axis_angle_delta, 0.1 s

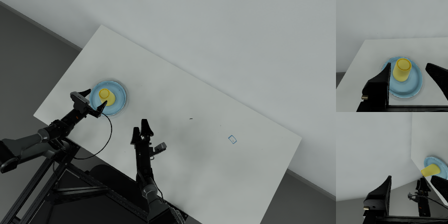R 263 9 216, 78 62 -8, -32 28 -91, 99. L 282 268 135, 90 -5 -44, -7 -100 -2, 89. Camera 129 -204 1347, 21 13 -97, 52 -86 0

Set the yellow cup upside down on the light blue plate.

right position: 0.0 0.0 0.0; gripper: 10.0
left position: -0.1 0.0 -0.1; rotation: 0.36 0.76 -0.54 0.5; gripper: 9.0
